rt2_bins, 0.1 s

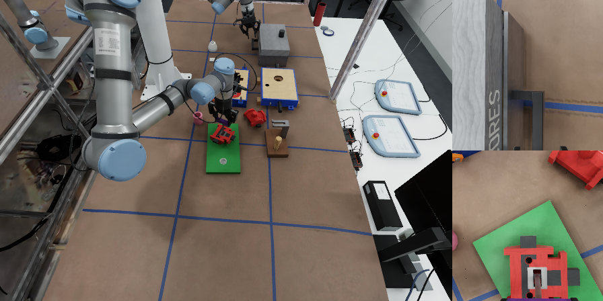R 367 -386 141, 0 0 -100, 92 -40 -1, 65. L 503 420 116, 24 0 -97, -97 -2 -24, 42. Camera 421 -1147 986, -3 58 -82, 100 6 1

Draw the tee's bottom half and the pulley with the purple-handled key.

0 128 128 128 128 128 120 185 128 128 128 128 128 128 134
